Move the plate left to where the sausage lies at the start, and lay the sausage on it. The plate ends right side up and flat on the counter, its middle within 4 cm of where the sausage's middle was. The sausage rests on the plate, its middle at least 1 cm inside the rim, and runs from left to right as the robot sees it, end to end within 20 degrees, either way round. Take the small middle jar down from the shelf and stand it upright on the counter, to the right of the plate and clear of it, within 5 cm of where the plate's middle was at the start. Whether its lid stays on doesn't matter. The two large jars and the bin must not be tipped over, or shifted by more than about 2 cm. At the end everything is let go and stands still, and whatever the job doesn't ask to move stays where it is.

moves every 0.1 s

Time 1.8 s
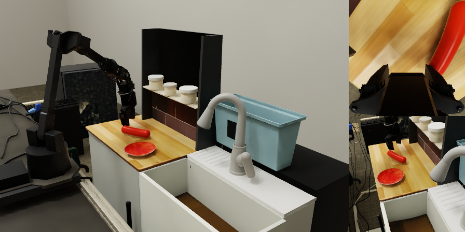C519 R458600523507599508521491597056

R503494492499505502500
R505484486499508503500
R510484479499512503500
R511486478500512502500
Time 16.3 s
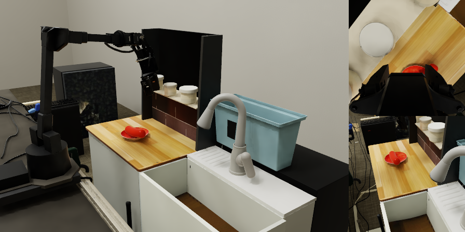C519 R482569507526596496527496596056

R513483517496484494500
R518486516496486495500
R511494510497492497500
R504502505
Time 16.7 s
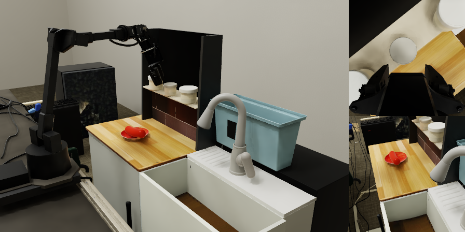C519 R488562512534594498509499600056

R500505501
R499504501
R499503501
R499504501
R499503501
R499502501
hold
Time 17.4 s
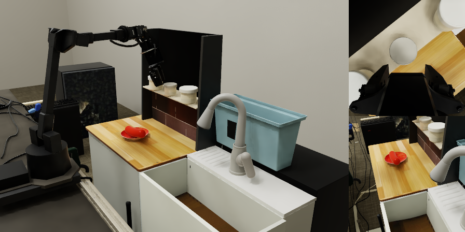C519 R488563512534594497509500600056

hold
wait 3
R509504501501500500500
R517507502502500501500
R521508501
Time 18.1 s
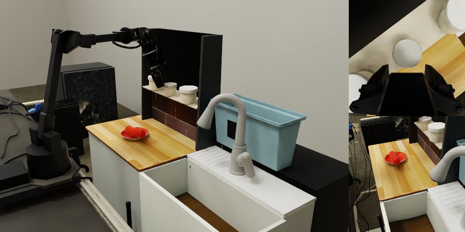C519 R490565514533594497506501600056

R522507499
R516504498
R511502500
R511501500
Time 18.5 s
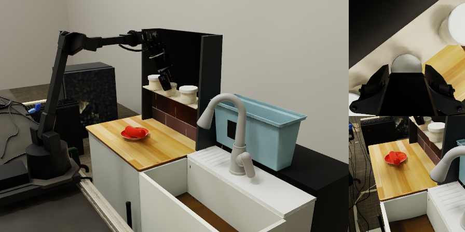C519 R495567513533594497507501600056

R508501501502500499460
R505500499502500499460
R503499499502500500460
R502500499501500500460
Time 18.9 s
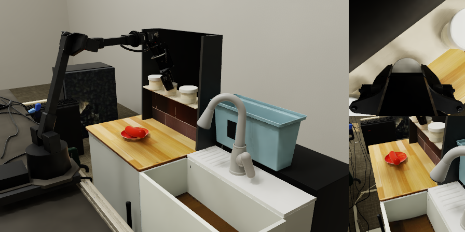C519 R496567513533594498506500600043

R502499500501501500460
R500490497
R498481494
R499484496
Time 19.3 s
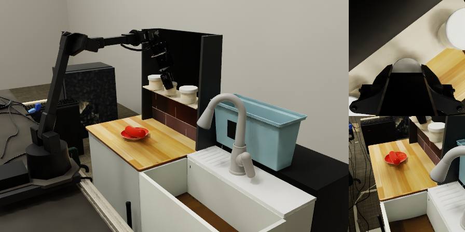C519 R496566513532595497507501600043

R500492499
R500494500
R500495500
R499495499
R500495500
R500496499
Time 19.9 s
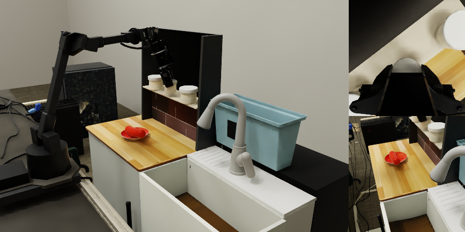C519 R496564512532595497507501600043

hold
hold
hold
hold
R489502493
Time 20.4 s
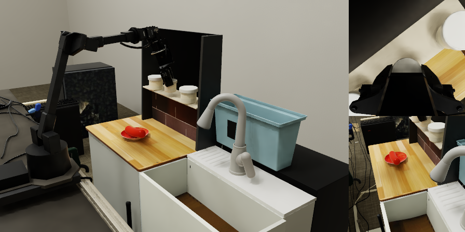C519 R496563512533595498507500600043

R479503486500500499490
R473502479500498499490
R471501477500497500490
R471500476500497500490
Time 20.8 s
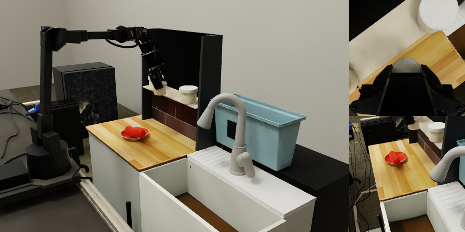C519 R488563504532595498505500600043

R480500485
R482501484501496499490
R479504478501495499490
R477504473500495500490
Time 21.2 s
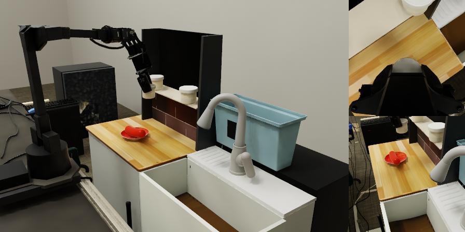C519 R478564495533594500500500600043

R482510474500495500490
R485518475500494500490
R490517480500496500490
R496520482500497500490
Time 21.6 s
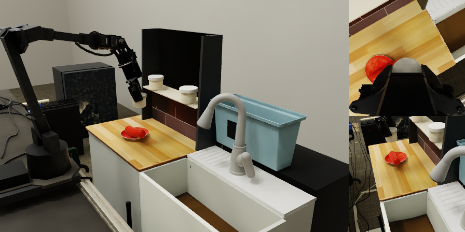C519 R473569486533594503492500600043

R500527482500495499490
R501533479500495500490
R501534481500495501490
R502535482499496501490
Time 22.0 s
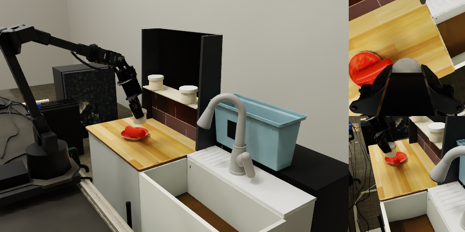C519 R473579480533594507484499599043

R501535484499496502490
R500528488499497502490
R499525492
R500523496
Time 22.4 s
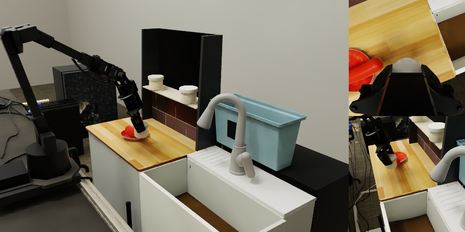C519 R474589476533594509479498598043

R499523496498499501490
R499520496
R498517497
R499514497
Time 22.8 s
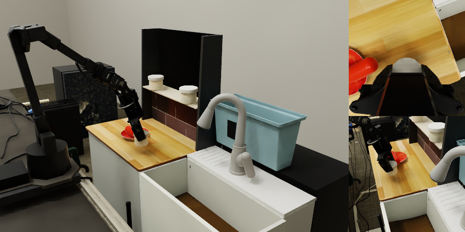C519 R474595476533594509478499597043

R498512497499499501490
R498512497
R499511497
R499512497
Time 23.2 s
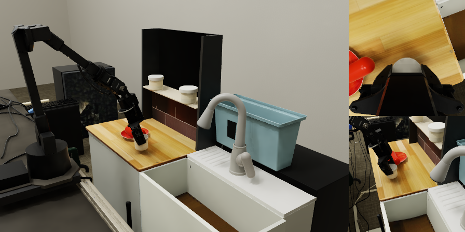C519 R474598475533594509478499597043

R499510497
R498506498
R499504499
R499504499
R499503499
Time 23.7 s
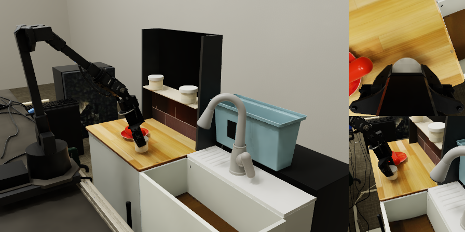C519 R474599475532594509478499597043

R499504499
R498503499
R499502499
hold
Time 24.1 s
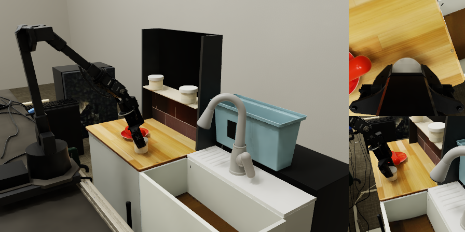C519 R474600475532594508477499597043

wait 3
R500500500500499500514
R500500500500499500514
R500500500500500500511
hold
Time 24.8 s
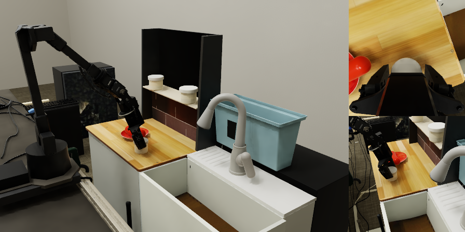C519 R474600474532594508477499597055

hold
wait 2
R495481502501500500500
R491463503502500499500
R489456503503500497500
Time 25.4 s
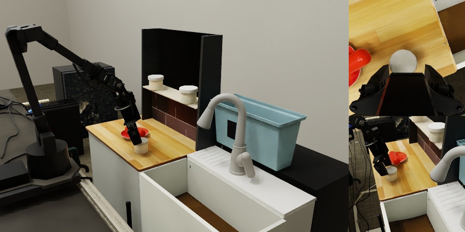C519 R471594473530595506479500598055

R489458502502499497500
R493474503
R498488504
R500497503
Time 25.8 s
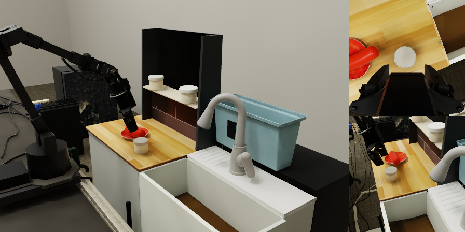C519 R469586473532595507478500598055

R499497503
R499497502
R499498502
R500497502
R500498502
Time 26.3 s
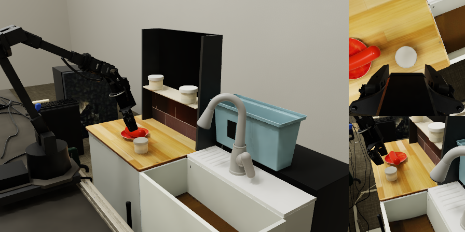C519 R469586473532594508478500598055

hold
hold
hold
hold
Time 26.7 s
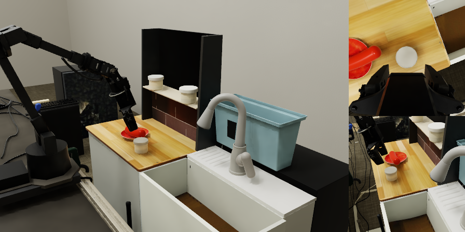C519 R469586473532594508478499598055

hold
hold
hold
hold
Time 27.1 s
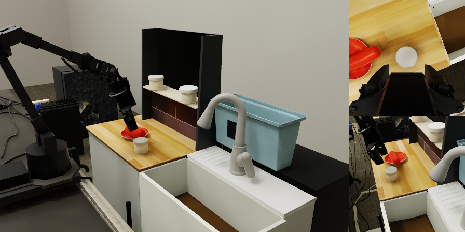C519 R469586473532594508478499598055

hold
hold
hold
hold
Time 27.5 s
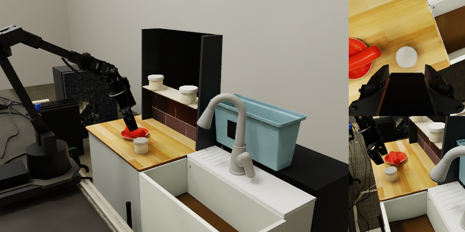C519 R469585473532594508478499598055

done
